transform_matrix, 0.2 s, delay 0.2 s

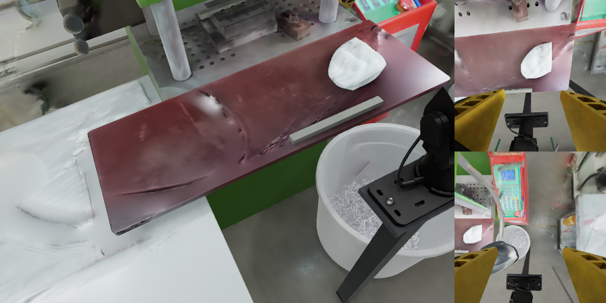R 272 -241 389, 49 2 -87, 1 -100 -1, 94. L 256 154 236, 15 -3 -99, -9 -100 1, 79. Camera -112 535 520, 57 -16 -81, -41 -90 -11
right matrix: 0.873 0.014 0.488 0.272 0.006 -1.000 0.017 -0.241 0.488 -0.012 -0.873 0.389; gripper: 0.094
left matrix: 0.984 -0.087 0.153 0.256 -0.084 -0.996 -0.026 0.154 0.154 0.013 -0.988 0.236; gripper: 0.079

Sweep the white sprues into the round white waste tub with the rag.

done
